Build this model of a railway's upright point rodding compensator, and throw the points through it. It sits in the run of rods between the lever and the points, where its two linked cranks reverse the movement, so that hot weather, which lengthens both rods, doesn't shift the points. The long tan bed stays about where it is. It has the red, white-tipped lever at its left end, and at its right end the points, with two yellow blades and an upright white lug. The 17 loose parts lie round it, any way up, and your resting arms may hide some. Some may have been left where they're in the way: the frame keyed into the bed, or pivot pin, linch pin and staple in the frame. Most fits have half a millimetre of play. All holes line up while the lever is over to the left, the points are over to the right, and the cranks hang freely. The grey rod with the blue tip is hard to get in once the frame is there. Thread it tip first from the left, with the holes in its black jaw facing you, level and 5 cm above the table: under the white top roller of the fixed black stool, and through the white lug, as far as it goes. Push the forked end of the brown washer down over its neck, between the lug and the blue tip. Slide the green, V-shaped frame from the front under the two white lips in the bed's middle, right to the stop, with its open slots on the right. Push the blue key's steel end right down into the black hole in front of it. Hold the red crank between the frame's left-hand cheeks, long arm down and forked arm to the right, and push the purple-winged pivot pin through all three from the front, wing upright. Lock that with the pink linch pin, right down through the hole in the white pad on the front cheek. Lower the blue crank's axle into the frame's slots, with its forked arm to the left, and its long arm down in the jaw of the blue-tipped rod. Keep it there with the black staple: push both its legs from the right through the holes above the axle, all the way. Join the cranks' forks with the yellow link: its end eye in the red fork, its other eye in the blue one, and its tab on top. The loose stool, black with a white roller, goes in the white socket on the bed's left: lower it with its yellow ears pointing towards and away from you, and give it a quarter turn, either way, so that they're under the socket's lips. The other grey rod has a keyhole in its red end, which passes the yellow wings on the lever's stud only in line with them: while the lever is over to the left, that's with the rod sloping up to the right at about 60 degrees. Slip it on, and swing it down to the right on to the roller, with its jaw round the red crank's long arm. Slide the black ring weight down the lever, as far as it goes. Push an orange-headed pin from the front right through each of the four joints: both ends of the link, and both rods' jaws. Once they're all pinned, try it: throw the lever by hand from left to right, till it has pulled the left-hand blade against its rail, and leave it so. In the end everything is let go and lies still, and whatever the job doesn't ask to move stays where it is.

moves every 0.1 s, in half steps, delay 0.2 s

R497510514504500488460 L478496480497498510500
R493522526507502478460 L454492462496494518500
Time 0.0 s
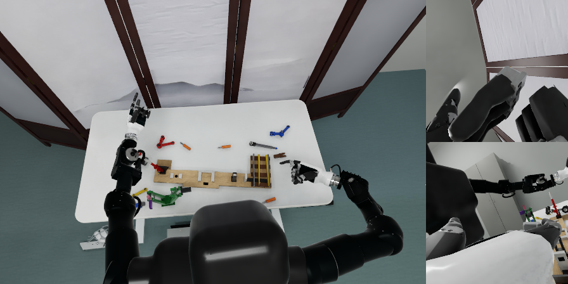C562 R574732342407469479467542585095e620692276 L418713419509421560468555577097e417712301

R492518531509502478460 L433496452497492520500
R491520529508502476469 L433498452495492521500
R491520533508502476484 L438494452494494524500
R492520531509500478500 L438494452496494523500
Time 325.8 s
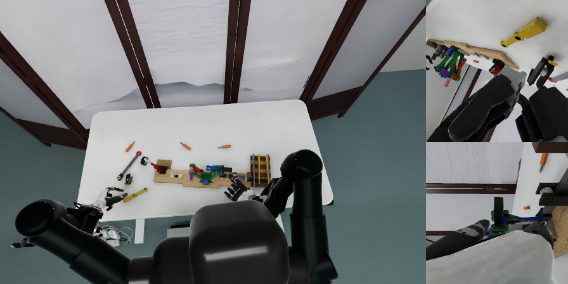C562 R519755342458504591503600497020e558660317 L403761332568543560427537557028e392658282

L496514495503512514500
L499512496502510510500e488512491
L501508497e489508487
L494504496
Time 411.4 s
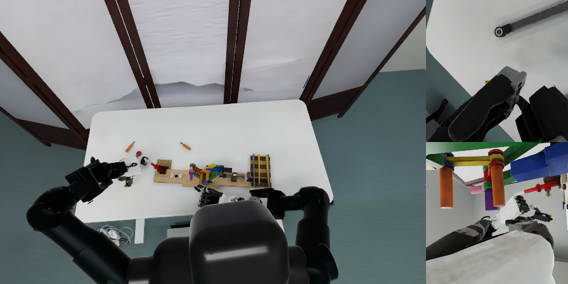C562 R483765335428460557452587499021e583713307 L409761344473593473570538560018e397658287

L542476487
L543484501507492495490
L560488508512482493490
L568492505512484491490
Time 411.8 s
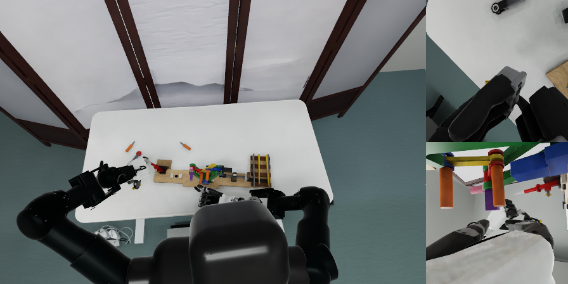C562 R483765335428460557452587499021e583713307 L420755341477594476568534565018e397654284

L564504513510484492490e509518524
L562514524511482494490e516526539
L556522520508484493490
L553528523508484493490
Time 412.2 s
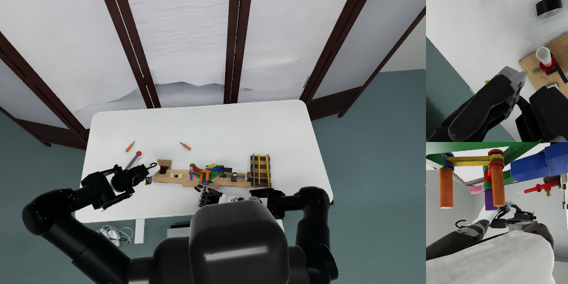C562 R483765335428460557452587499021e583713307 L434753345485597483559522578018e399656288

L555532533512482491490
L550532533511484494490
L543532525508484493490
L538530522508486493490
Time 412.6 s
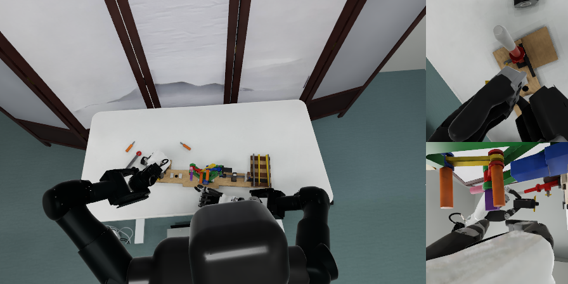C562 R483765335428460557452587499021e583713307 L443757352492599489550513585018e404661296

L531528516507488495490
L528522511507490495490
L522518507505492496490
L517516500505492496490
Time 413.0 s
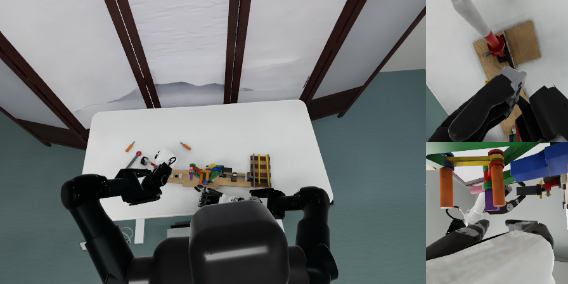C562 R483765335428460557452587499021e583713307 L450762357497600496541505591018e412666303

L515514494505492496490e601446527
L525496504510496498490
L526500501508496497490
L522506496506496498490
